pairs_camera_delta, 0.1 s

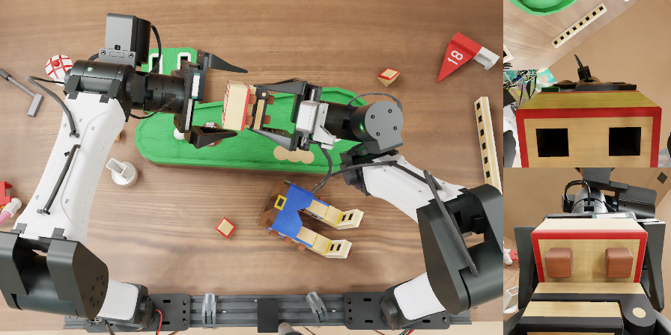R 9 -95 681, -98 -15 -12, 17 -95 -26, 63. L -27 -105 689, 93 6 36, 18 -94 -29, 99. Camera 907, -1 -28 -96

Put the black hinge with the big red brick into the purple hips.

R: position x=+0 y=+0 z=+0 grip=-13 | L: position x=+1 y=+1 z=+2 rotation rx=-0.9 ry=-1.2 rz=-0.3 grip=-1
